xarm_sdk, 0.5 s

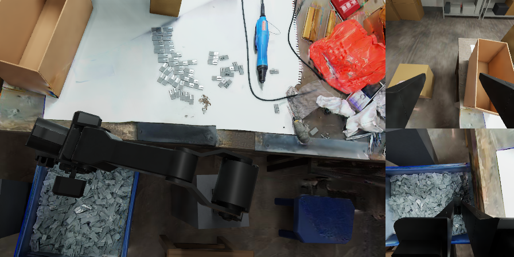R 119 71 38, 7 33 -94, 98 -20 0, 9. L 350 307 291, 77 0 -64, -1 -100 -1, 85. Camera 16 -80 803, 22 -18 -96, -3 -98 18
right.set_servo_cartesian([118.8, 71.1, 37.7, -179.9, -19.5, 78.4])
right.set_gripper_position(88)
left.set_servo_cartesian([350.5, 307.3, 291.3, -178.7, -50.4, -1.8])
left.set_gripper_position(844)

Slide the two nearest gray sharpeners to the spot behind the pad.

right.set_servo_cartesian([161.4, -2.0, 40.1, -180.0, -13.9, 78.6])
right.set_gripper_position(412)
left.set_servo_cartesian([350.5, 307.3, 291.4, -178.8, -50.5, -1.7])
